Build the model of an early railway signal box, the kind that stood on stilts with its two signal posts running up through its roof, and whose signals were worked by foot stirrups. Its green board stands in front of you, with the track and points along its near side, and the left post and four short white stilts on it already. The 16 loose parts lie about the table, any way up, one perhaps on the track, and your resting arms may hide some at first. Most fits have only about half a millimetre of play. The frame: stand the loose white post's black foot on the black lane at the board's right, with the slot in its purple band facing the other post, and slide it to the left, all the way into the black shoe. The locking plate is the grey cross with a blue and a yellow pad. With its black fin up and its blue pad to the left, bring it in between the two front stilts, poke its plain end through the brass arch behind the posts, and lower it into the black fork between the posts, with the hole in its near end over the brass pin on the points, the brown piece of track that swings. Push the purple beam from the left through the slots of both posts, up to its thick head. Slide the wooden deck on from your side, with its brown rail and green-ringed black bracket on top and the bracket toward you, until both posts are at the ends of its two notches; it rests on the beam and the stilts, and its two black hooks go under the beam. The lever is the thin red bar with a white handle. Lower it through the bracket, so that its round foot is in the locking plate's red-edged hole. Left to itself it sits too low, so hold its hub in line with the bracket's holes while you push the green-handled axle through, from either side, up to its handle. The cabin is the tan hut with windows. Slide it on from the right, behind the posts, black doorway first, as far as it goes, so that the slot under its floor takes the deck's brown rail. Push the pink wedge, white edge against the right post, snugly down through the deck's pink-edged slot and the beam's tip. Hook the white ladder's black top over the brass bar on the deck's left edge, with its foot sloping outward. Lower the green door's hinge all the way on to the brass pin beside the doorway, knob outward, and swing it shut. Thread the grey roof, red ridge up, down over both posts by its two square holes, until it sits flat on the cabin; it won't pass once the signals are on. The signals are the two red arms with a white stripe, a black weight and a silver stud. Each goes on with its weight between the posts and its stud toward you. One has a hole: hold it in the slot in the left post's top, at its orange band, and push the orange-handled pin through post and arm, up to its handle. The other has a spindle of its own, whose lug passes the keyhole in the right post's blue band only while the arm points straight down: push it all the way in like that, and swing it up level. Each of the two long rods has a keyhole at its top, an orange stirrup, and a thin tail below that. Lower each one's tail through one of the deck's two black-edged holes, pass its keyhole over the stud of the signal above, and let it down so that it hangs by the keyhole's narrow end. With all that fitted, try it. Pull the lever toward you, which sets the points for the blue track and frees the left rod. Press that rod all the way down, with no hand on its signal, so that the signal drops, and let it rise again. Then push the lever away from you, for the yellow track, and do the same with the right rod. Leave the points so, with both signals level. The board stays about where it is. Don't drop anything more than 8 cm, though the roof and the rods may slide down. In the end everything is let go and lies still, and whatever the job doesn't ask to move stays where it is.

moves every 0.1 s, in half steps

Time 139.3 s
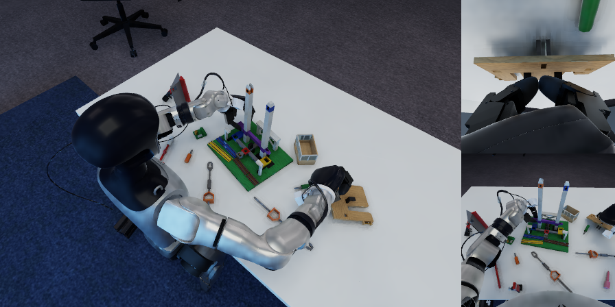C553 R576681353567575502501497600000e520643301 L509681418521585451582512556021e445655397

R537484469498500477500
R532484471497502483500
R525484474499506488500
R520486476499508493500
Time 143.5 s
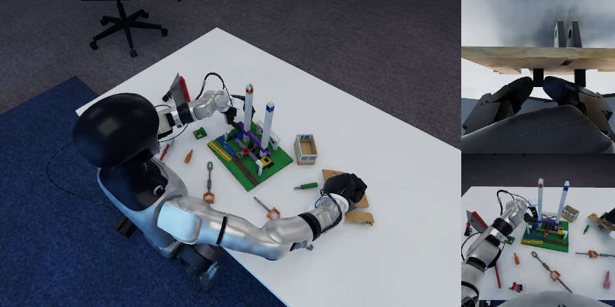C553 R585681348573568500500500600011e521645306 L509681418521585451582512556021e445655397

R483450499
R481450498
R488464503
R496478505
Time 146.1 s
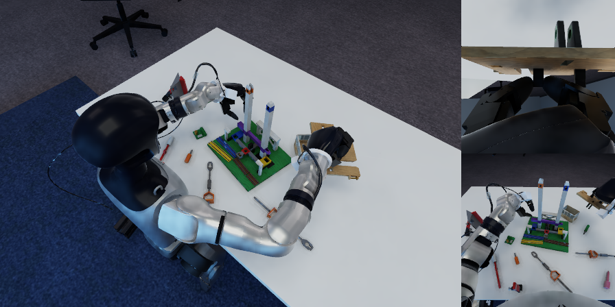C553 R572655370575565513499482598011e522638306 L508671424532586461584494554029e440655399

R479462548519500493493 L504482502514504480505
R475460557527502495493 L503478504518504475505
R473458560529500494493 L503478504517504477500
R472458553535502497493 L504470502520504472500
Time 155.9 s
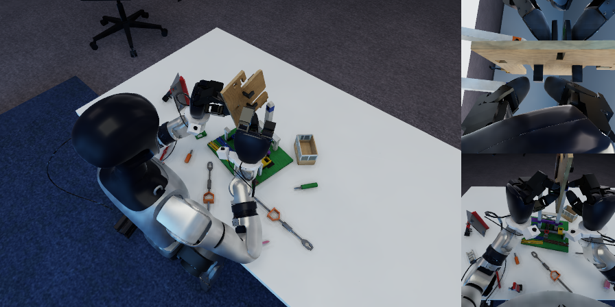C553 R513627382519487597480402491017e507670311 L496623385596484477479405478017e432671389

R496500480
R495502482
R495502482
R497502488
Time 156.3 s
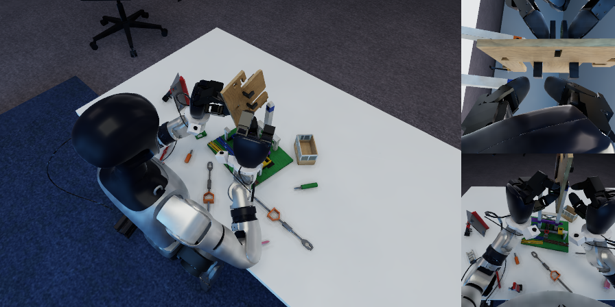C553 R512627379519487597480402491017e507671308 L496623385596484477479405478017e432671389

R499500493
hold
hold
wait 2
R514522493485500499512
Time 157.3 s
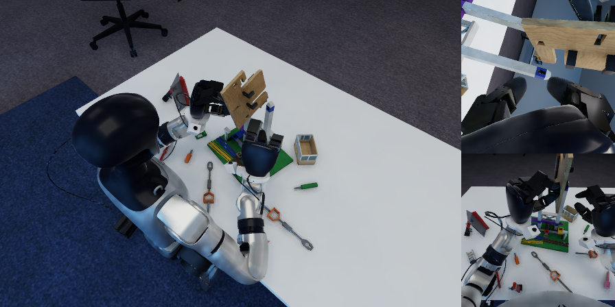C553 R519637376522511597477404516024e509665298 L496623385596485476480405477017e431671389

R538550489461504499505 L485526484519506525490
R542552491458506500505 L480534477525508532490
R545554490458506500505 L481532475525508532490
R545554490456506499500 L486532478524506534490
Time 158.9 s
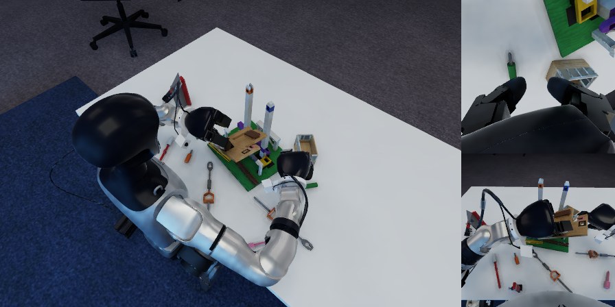C553 R546676368535586536479470593025e517648295 L496651373571571494542452423017e421659400

R548558483455508496500 L494548513532492531490
R548556483455510496500 L491546518534490532490
R549556481455510496500 L490546522535488530490
R536536484470508497500 L491546529533488529490
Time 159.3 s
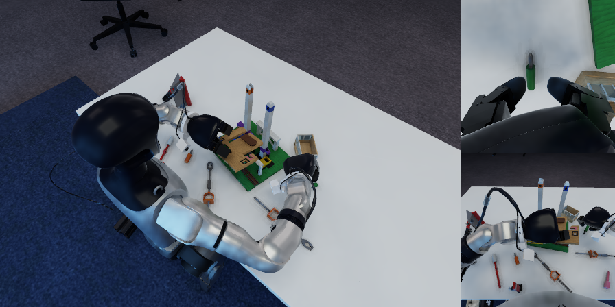C553 R552686365538592512481495598025e519648301 L495659375556582512552477418017e422656402

R521516488486506498500 L492544531532488526490
R512500493 L494530526522490519490
R510494498 L499526526518490513490
R509494500 L502524528515492511490
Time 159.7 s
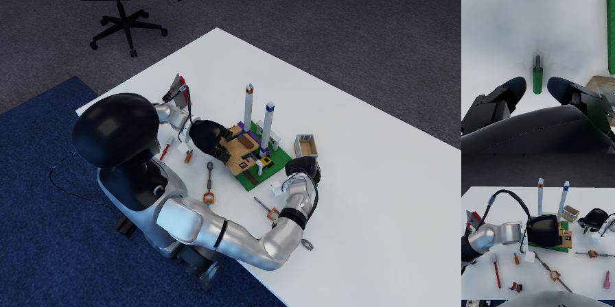C553 R553688364538592508482499598025e519648302 L494665377546585525556494417017e423655402

R509494500 L504522529514492509490
R506492501 L504518524510492507490
R504492502 L504514520508494506490
R504494502 L507514519507494503490
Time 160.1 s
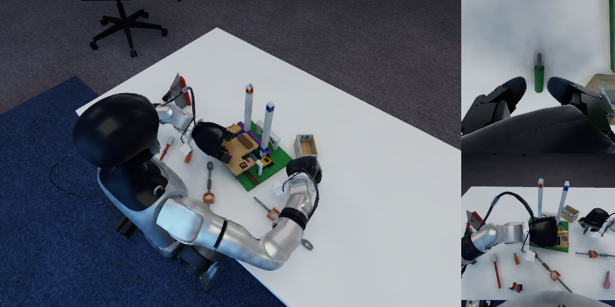C553 R554687364539592507483499599025e519648302 L494669380542585531557501418017e423654402

R504496502 L507512519505494503490
L507512517505494503490
L507510514
L506504512
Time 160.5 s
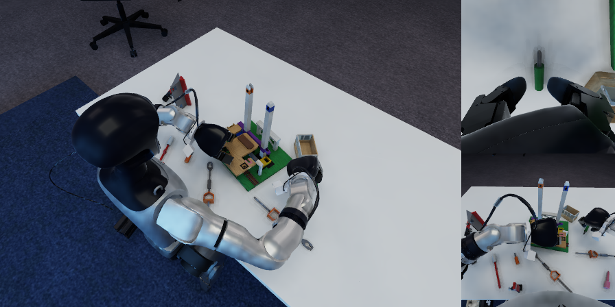C553 R555687364539592507483499599025e519648302 L495671381540585533558504419017e424655402

L504500511
L502498510
L503496508
L503496508
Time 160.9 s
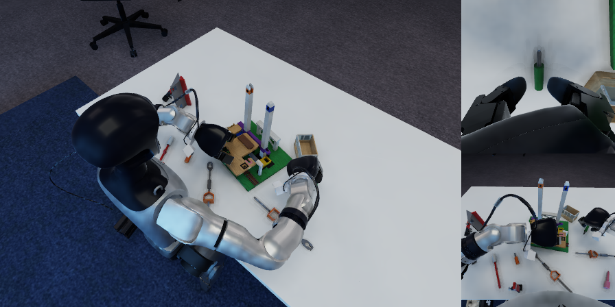C553 R555687364539592508483499599025e519648302 L495671381540585533558504419017e424655402

L503498508
L501498507
L502496505
L500496504
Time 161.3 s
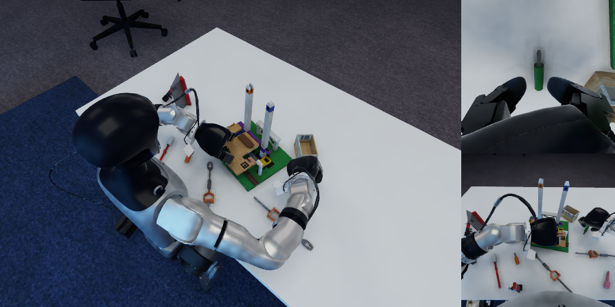C553 R555687364539592508483499599025e519648302 L496671382540585534559504419017e424655402

L500498504
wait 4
L500502500502502501490
L499502502504502500490
L498502499
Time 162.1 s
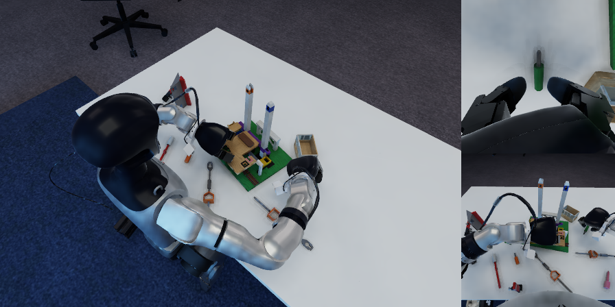C553 R555687364539592508483499599025e519648302 L496671383540585535559505420017e424655402

hold
L503502499
L509504504
L512504508
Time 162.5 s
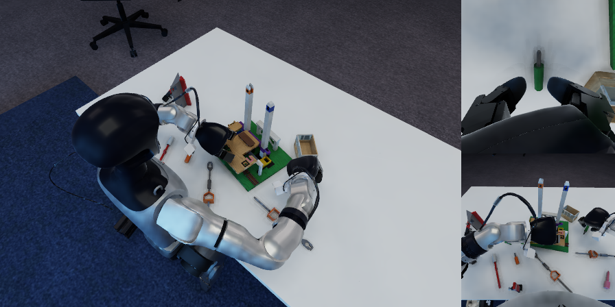C553 R555687364539592508483499599025e519648302 L496671383540584535559506420017e425654402

L512504508
L512504508
L513502506
L509502504
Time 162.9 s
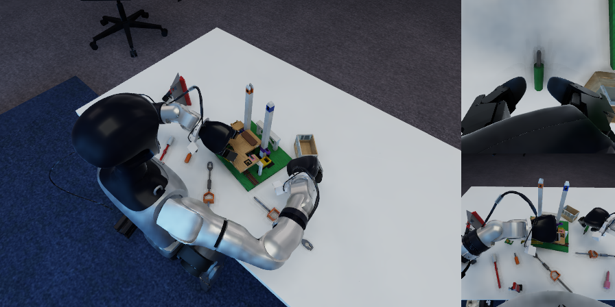C553 R555687364539592508483499599025e519648302 L498672384540584535559505419017e426654403

L505502503
hold
hold
hold
L511500510
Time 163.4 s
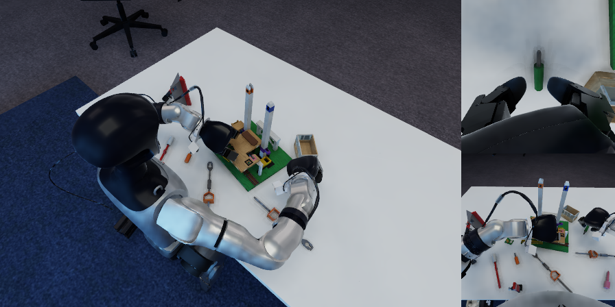C553 R555687364539592508483499599025e519648302 L499672385540584535559506419017e427654403

L523502517
L529502523
L527504522
L518504513
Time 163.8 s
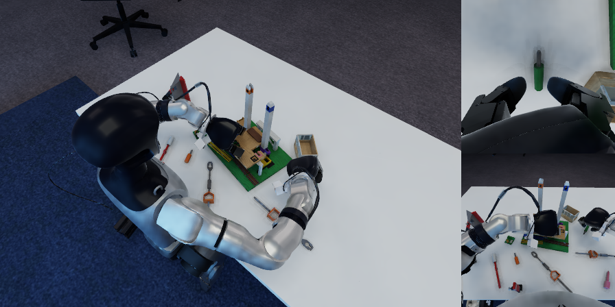C553 R555687364539592508483499599025e519648302 L504672388540584535559506419017e431652403

L515502511
L515500511
L515500511
L513502510
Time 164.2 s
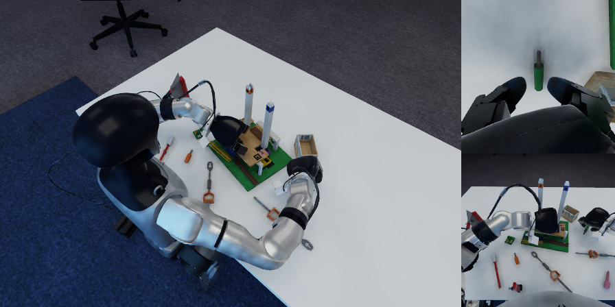C553 R555687364539592508483499599025e519648302 L506672390540585535559506419017e433652403

L514500509
L510500507
L510500507
L510500507
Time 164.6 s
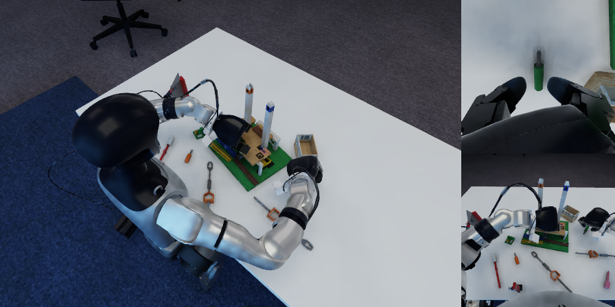C553 R555687364539592508483499599025e519648302 L508672391540584535559506419017e435651403

L508498506
L503498504
L502498501
hold
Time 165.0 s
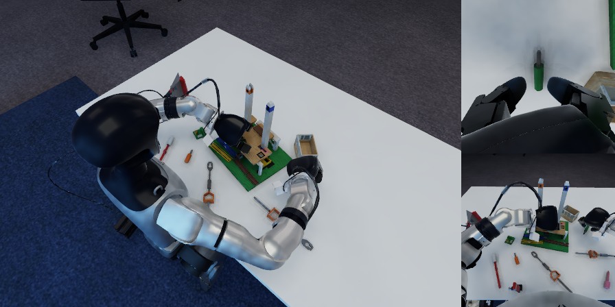C553 R555687364539592508483499599025e519648302 L508672392540585535559506419017e436651403

hold
L506500505
L510500507
L510500507
L510500507
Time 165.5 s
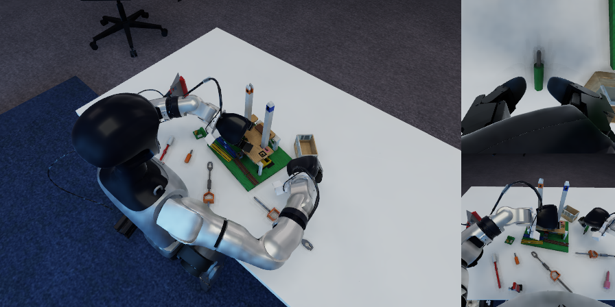C553 R555687364539592508483499599025e519648302 L510672393540585535559506419017e437650402

L512500508
L510500507
L505500504
hold
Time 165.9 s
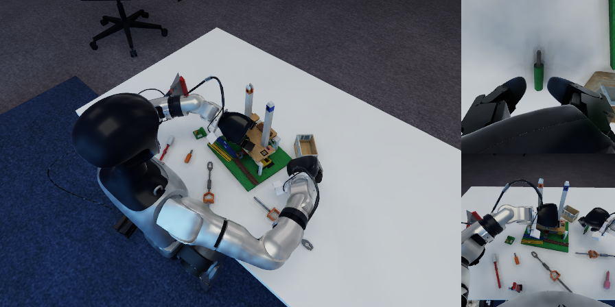C553 R555687364539592508483499599025e519648302 L511673394540585535559506419017e438649402

hold
hold
L503500504
L503500504
L503500504
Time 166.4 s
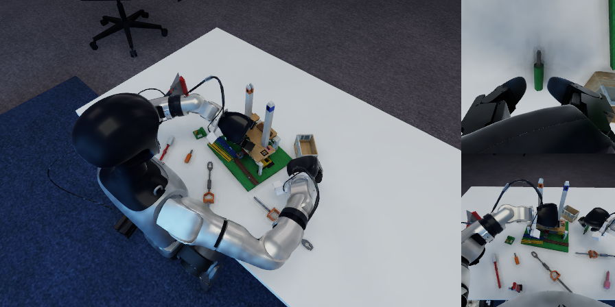C553 R555687364539592508483499599025e519648302 L511673394540585535558506419017e438649402

hold
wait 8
L501500503503498499516
L501500503503498499516
L501500503503498499512
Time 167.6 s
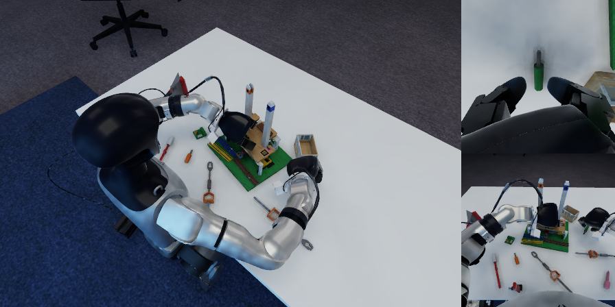C553 R555687364539592508483499599025e519648302 L512672394541584536559506420020e439649402

L499502497499502502508
L499502497499502502507
L499502497499502502506
L499500497500502500505
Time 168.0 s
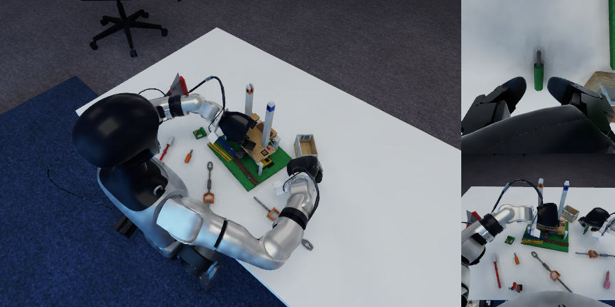C553 R555687364539592508483499599025e519648302 L512673395540584537559507420022e439649402

L499500497500502500505
L499500497500502500505
L499500497500502500505
L499500497500500500505
L500500500500500500505
L500500500500500500505
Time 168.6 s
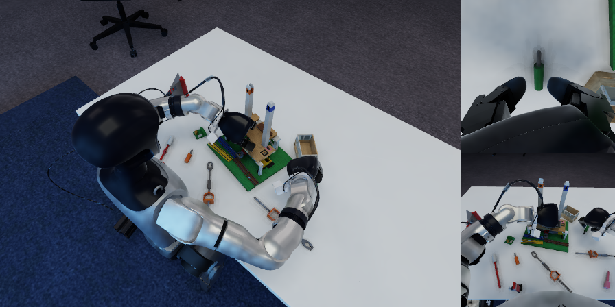C553 R555687364539592508483499599025e519648302 L512672394541584536558507419023e439649402

L501500503500498500505
L501500503500498500505
L495488497500498500507
L486474491500498500506
L480458482490496502506
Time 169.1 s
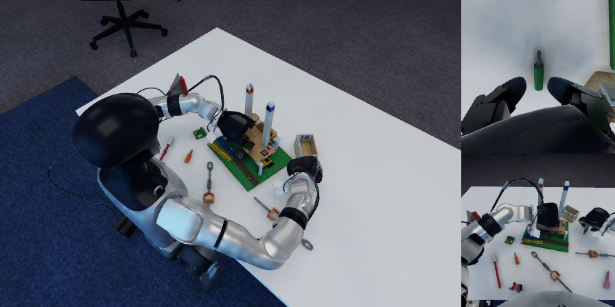C553 R555687364539592508483499599025e519648302 L510670394539584538560508420024e437649403

L477450474481494507505
L465468481470492512505
L457486493464490516505
R510508502 L449510513461486517505
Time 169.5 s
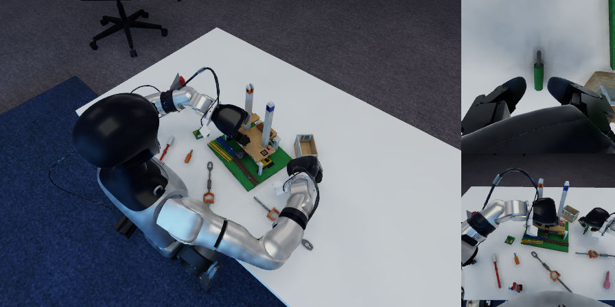C553 R555687364539592508483499599025e519648302 L504666393530592526564501424024e434648404

R520516505 L445526527464482516505
R519518502 L459522525474486512505
R516520499 L458522527476486509505
R513518500500500500500 L453526533476484509505
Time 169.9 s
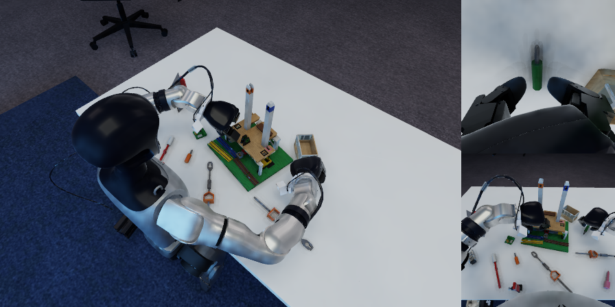C553 R558689365539592508483498599026e520649306 L496672399519597514572496431024e427650404

R513516500 L449530538474482508505
R512516499 L445524531475484506505
R507514499 L437522530474484503505
R504516500 L433520530474484503505
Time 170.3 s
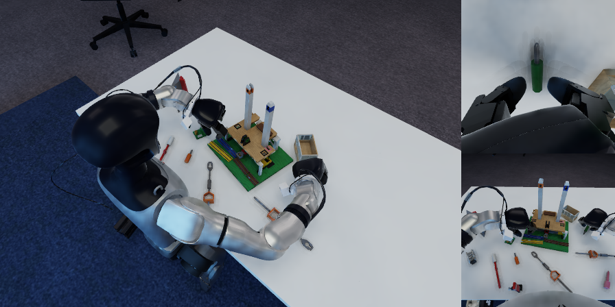C553 R560692366539592509483498599026e520650308 L485678406513599502580491440025e419650403

R503510499 L456510519482490500505
R503510499 L453508515482490500500
R503510499 L439510515479488501500
R503512499 L424512519476486504500
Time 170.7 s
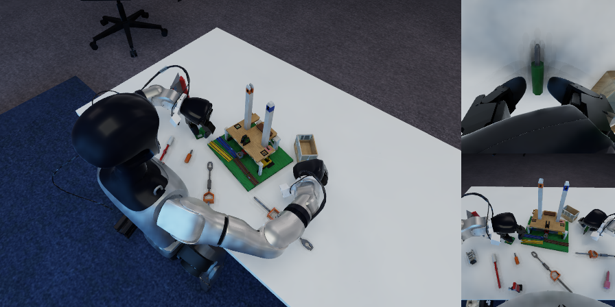C553 R560693366539592509483498599026e520651309 L474681409510599493584488448025e412650402

R502510501 L447504513482490500500
R500506500 L447504508482490500500
R498504499 L436506509480486499500
L426508511479484501500
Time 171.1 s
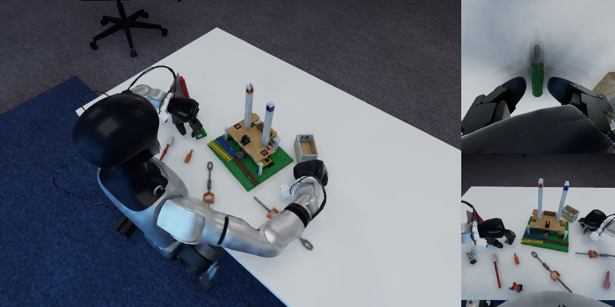C553 R561694366539592509484498599026e520651309 L463683412508598483588486456025e406648400

L446502507485488499500
L455500505487490500500
L457500502487490500500
L457502502488490501500
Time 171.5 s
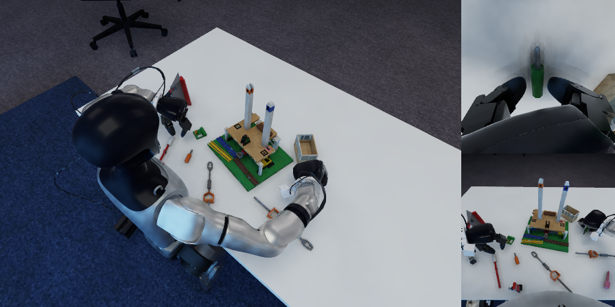C553 R560694366539592508483498599026e520651309 L455684413507597477591484462025e402647399

L464500501489490499500
L472498502492492498500
L477498502494492499500
L479498503494494499500
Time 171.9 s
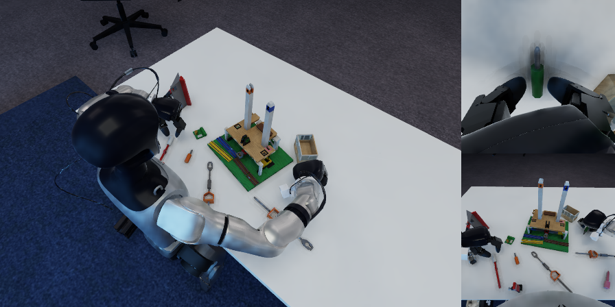C553 R560694366539592508483498599026e520651309 L450685413507596473592484465025e400646398

L479500501494494499500
L479500501494494499500
L479500501496494500500
L483498503496494500500
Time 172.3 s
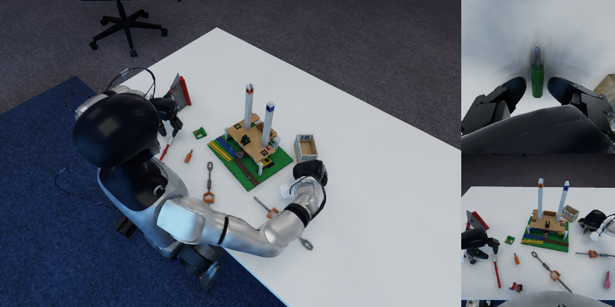C553 R560694366539592508483498599026e520651309 L447685413507595471593483467025e399646397

L488500501
L491500500
L493498501
L495498502
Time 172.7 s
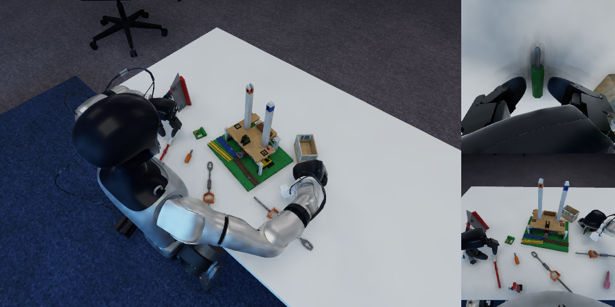C553 R560694366539592508483498599026e520651309 L447685413507595471593483468025e399646397

L495498502
hold
hold
hold
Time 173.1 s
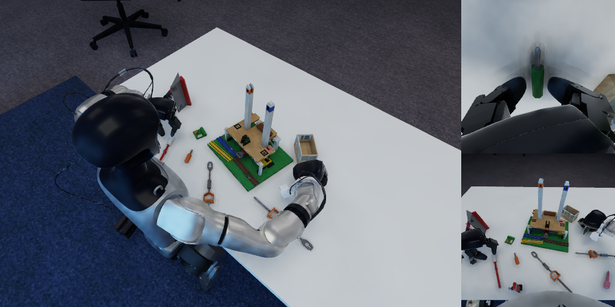C553 R560694366539592508483498599026e520651309 L446685413508595470594483469025e398646397

hold
hold
R500500500501500498473 L500512496
R500500500500500500473 L502522492501502498500
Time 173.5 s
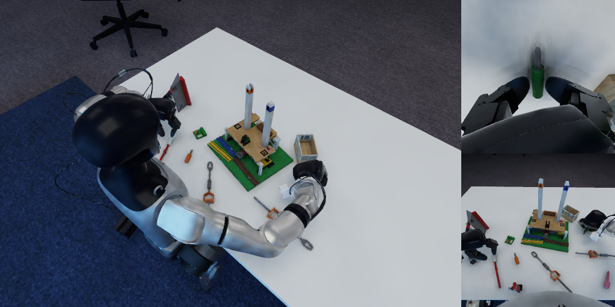C553 R560694366539592508483498599015e520651309 L446686413509595469594481470025e398646397

R502500501500500500483 L502530492
R502500501498500499492 L503520495
R502498501498500499492 L502518496
R499498502500500500492 L502518496
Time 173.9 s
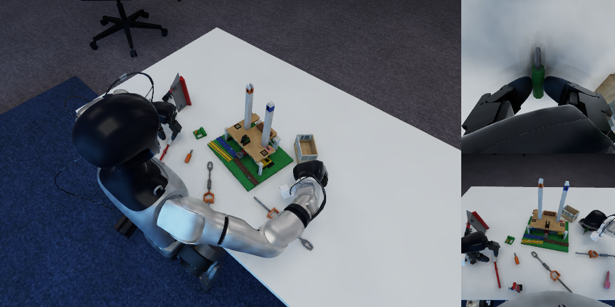C553 R561694365539592508484498599012e520651309 L447689412509595470593481469025e398648396

L501520494
L501514494
L503516495
L503518493
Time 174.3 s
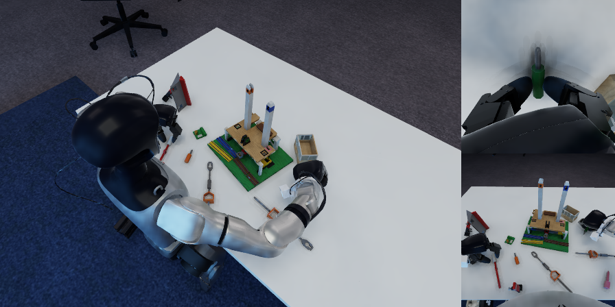C553 R561694365539592508483499599012e520651309 L447691411510595470593481469025e398650396

L503518495
L501512498
L501508498
L501508498
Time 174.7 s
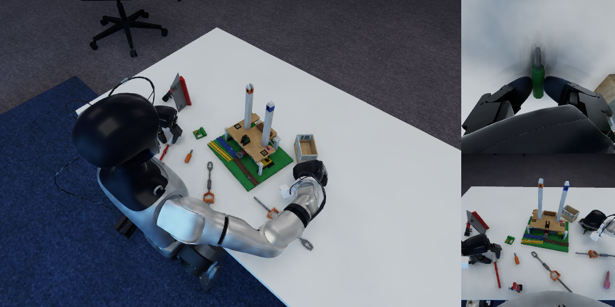C553 R560694366539592508483498599012e520651309 L447692411510595470593481469025e399650395

L501506498
L501508498
L502506496
L501506498
L502506496
L501506498
L501506498
L501506498
L501506498
L501506498
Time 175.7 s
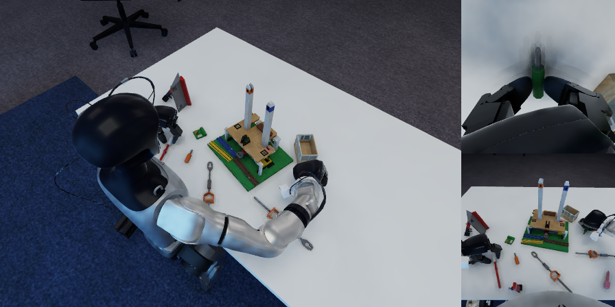C553 R561694366539592508483498599012e520651309 L447692411510595470593481469025e399650395

R500492500 L502508496501500503473
R498482499 L502508496501500503473
R489480495500514500492 L503506495500502500484
R481482493500528500492 L499504497500502500491
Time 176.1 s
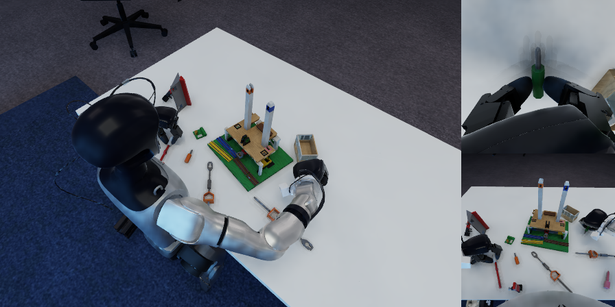C553 R560692365540592505489500599012e520651307 L447693411510595471593481469013e399651395

R472486493502538501492 L496504498499502502491
R472488493504542500492 L496502498499500502491
R473490492505544498492 L496502498
R476490491504544497492 L496502498
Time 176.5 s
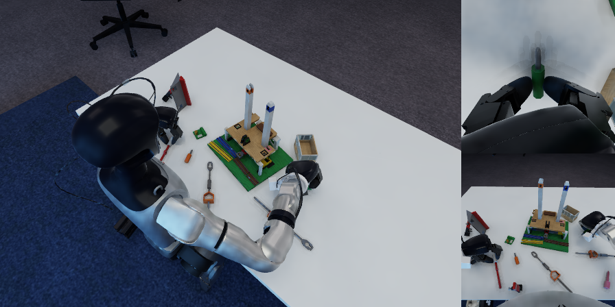C553 R554692363538592495514499599012e517654302 L448693411510595471593481469013e399651395

R474490490504544497492 L496502498
R477492489502544496492 L496502498
R485494490502528496492
R486498491500524496492
